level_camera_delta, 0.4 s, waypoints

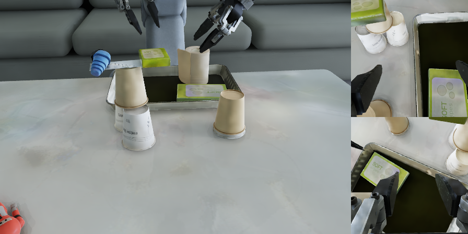R -66 177 719, 41 83 -37, -84 19 -51, 48. L 51 208 675, -68 74 -6, -9 0 100, 86. Camera 383, 0 51 86, 100 1 0

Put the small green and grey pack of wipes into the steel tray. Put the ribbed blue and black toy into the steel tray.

R444465401521548510499 L471465448499492503499
